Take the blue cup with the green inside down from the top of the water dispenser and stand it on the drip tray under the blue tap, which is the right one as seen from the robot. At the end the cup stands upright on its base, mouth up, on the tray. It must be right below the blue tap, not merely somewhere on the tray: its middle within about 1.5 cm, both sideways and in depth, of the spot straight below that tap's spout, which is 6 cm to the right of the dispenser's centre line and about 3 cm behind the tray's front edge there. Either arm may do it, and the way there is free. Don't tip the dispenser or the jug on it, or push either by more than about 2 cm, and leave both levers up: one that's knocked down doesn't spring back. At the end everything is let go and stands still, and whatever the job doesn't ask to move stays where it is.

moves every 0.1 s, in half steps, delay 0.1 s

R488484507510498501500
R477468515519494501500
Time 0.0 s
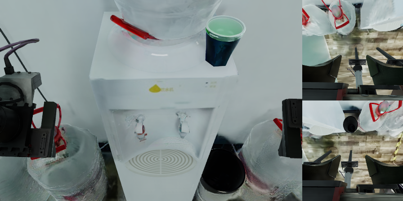C549 R570605307502587549600501495087 L433607309501590543600501496087

R457442529533490502500
R441416538548488503500
R434394542558488506500
R432382543565490509500
R432378543566490511500
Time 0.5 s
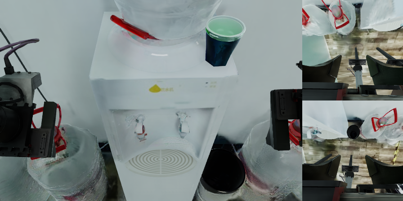C549 R562598312497578562600501503087 L433607309501590543600501496087

R430380546566490511500
R432378550566488511500
R434376551568490510500
R440376548565490509500
R440378548565492509500
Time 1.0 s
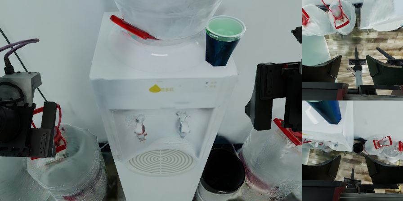C549 R548581320486553584599503515087 L433607309501590543600501496087

R445380545563494510500
R447384544563494510500
R456388536559496511500
R464390529556496510500
R479408516544500510500
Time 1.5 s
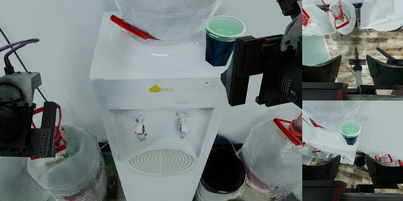C549 R536568328477527594597500524087 L433607309501590543600501496087

R491428505532502507500
R501446497522502506500
R501456493517502506500
R502460492516502505500
R502460492516502505500
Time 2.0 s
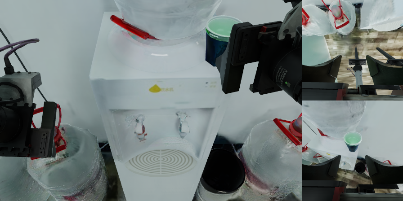C549 R534562331476517596597500524087 L433607309501590543600501496087

R502466492514502504500
R501478493508500502500
R499492498
hold
R497506502
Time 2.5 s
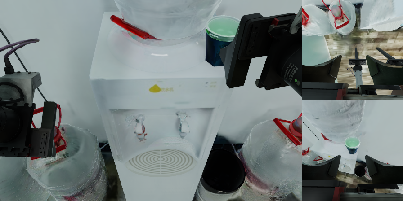C549 R535557330477510597597499523087 L433607309501590543600501496087

R497506502
R499506503
R499506503
R499506503
R501506502
R501506502
R501506502
R499506503
R499506503
R501504502
R501504502
R501504502
R501504502
R501504502
hold
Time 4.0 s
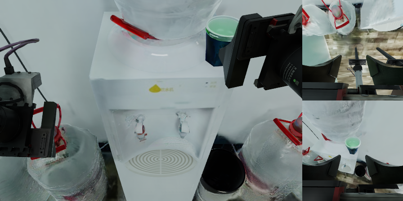C549 R534557330476510597597500524087 L433607309501590543600501496087

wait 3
R494510522
R488520544
R483528567
R481526573
R483516567508500502500
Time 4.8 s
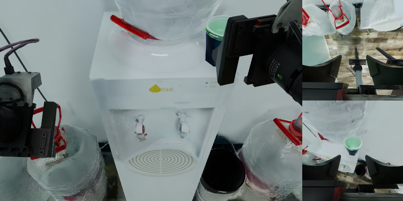C549 R533563336477515596597500524087 L433607309501590543600501496087

R487502555511500503500
R490490544514500504500
R491484537514500504500
R491486533511500503500
R492488527511500503500
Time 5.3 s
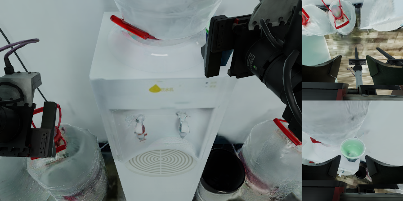C549 R531567345477515596597500524087 L433607309501590543600501496087

R495490524508500502500
R496486521511500503500
R494488522508500502500
R493490525508500502500
R496492521508500502500
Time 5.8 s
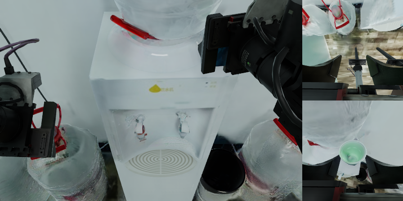C549 R530569349477514596597500524087 L433607309501590543600501496087

R497484515508500502489
R498478508511500503489
R497480506511500503493
R498480505511500503500
R498482505508500502500
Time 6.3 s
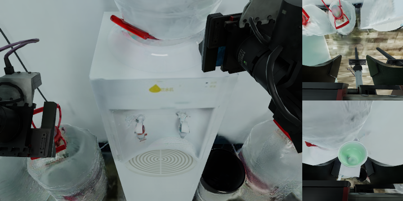C549 R529569350477514596597500524077 L433607309501590543600501496087

R499486503505500502500
R499490503505500502460
R501492502503500501460
R500496500502500499471
R500498500500500500471
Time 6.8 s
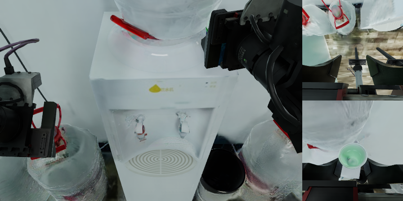C549 R529567351476511597597500524065 L433607309501590543600501496087

R500498500500500500471
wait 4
R499484487
R501470474
R502462446
R501464419
R499474409
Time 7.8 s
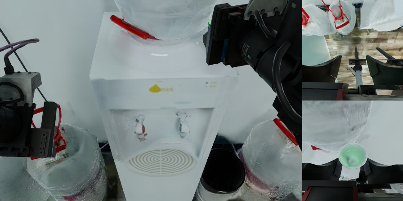C549 R529564349476509597597500524065 L433607309501590543600501496087

R502478393
R506488389
R505508387495504498490
R506520416492504498490
R505536424489506497490
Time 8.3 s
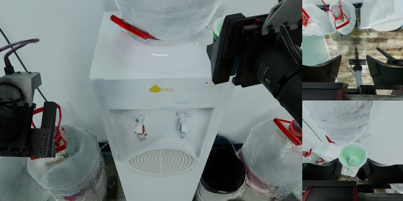C549 R527558331474506596597500526065 L433607309501590543600501496087

R505550426489506497490
R502562414488506495490
R509544431492506498490
R513550449496512497490
R512572468496516497490
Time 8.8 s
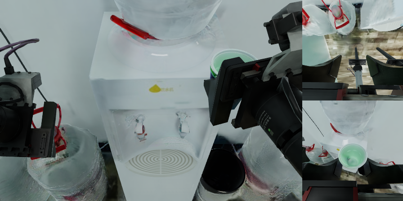C549 R525564317474508596596500526065 L433607309501590543600501496087

R503596473495516498490
R506562483500516500490
R509544488506516503490
R509540492510516506490
R506560490508516507490
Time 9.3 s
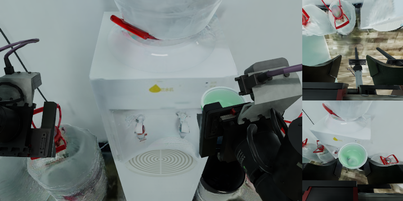C549 R524581314479514597598497521065 L433607309501590543600501496087

R507544492507514505490
R506544494508514507490
R506546494509514509490
R504564491508514507490
R505546493507512505490
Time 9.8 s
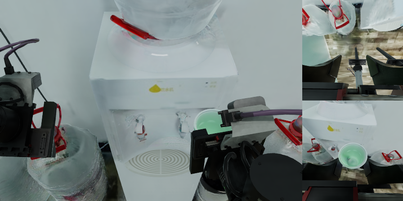C549 R523596313485514598599497516065 L433607309501590543600501496087

R504544495508514507490
R504546495509514509490
R501566493508514507490
R505548493506512506490
R503544494508514507490
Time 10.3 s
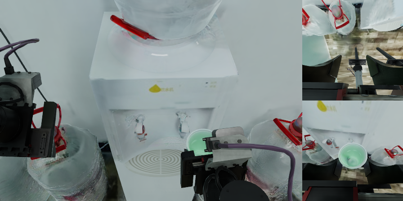C549 R521611312490514598599496511065 L433607309501590543600501496087

R502548495509514509490
R499572494506514506490
R503560496504512503490
R501556502505514504490
R497556504506514506490
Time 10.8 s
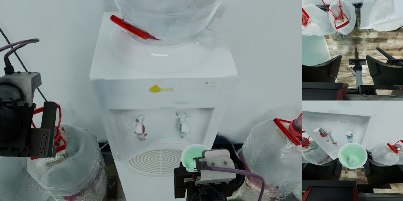C549 R520624311495512599600496506065 L433607309501590543600501496087

R496576505505516504490
R498558501505512504490
R496550514506510506490
R491542525508508509490
R487560535507506508490
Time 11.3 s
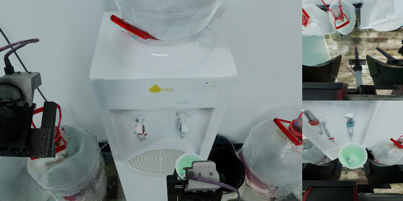C549 R517638313500512599600496501065 L433607309501590543600501496087

R496548525506504506490
R497536536507502508490
R492524548508500509490
R489534554506500506490
R484528548505496504490
